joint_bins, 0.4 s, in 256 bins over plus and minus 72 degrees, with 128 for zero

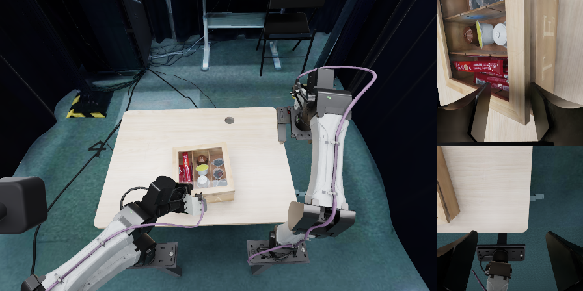R joints -11 87 110 -88 -4 -9, 277 -275 298, 43 -1 -90, -1 -100 1, 86. L joints -39 37 24 -27 4 58, 194 96 105, 54 -54 -65, -78 -4 -62, 49. Camera -133 -29 884, 56 0 -83, -3 -100 -1

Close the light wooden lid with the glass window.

128 128 128 128 128 128 255 107 115 129 108 112 116 145
